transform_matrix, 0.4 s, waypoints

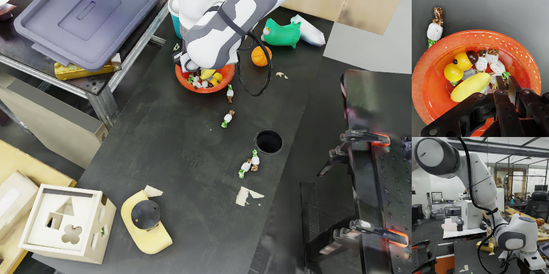R 560 -361 76, 3 -4 -100, 96 29 2, 10. Camera 503 243 868, 2 -45 -89, -100 -7 1
matrix: -0.294 0.955 0.031 0.560 0.955 0.295 -0.045 -0.361 -0.052 0.016 -0.999 0.076; gripper: 0.010

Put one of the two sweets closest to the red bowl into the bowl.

matrix: -0.227 0.974 0.014 0.571 0.973 0.227 -0.044 -0.374 -0.046 0.004 -0.999 0.059; gripper: 0.000
